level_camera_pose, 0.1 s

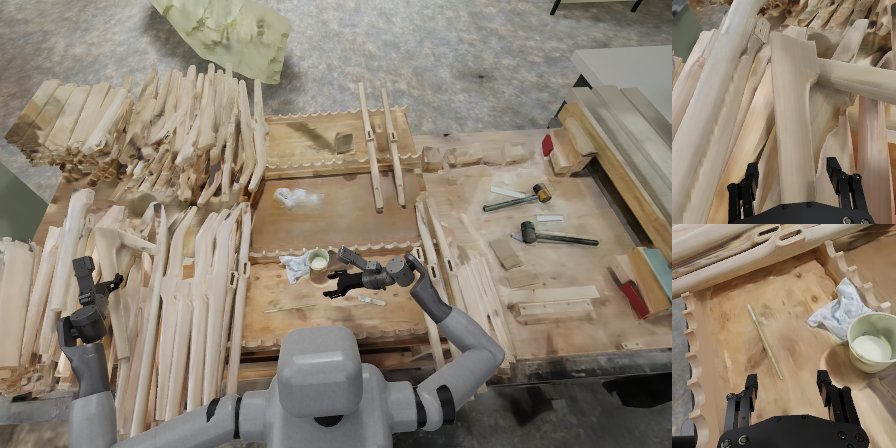R -26 1074 483, -83 55 10, 21 15 97, 59. L -723 1006 470, -41 54 74, 90 14 40, 68. Camera 1206, 0 83 56, 100 0 0
R493769371417555510521515597059 L319752368459554574590514540068

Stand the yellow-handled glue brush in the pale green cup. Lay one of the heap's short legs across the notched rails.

R480775368423563498506509599038
